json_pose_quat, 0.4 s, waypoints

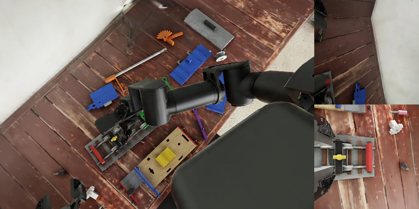R 374 75 115, 7 50 -87, 99 -15 0, 40. L 382 326 207, 79 -23 -56, -29 -96 -1, 82. Camera 180 48 953, 18 -20 -96, -75 -66 0
{"right": {"position": [0.374, 0.075, 0.115], "rotation": [0.170, -0.734, -0.628, -0.196], "gripper": 0.040}, "left": {"position": [0.382, 0.326, 0.207], "rotation": [0.063, 0.875, -0.133, 0.462], "gripper": 0.082}}

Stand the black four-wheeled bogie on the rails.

{"right": {"position": [0.378, 0.097, 0.075], "rotation": [0.170, -0.734, -0.628, -0.197]}}
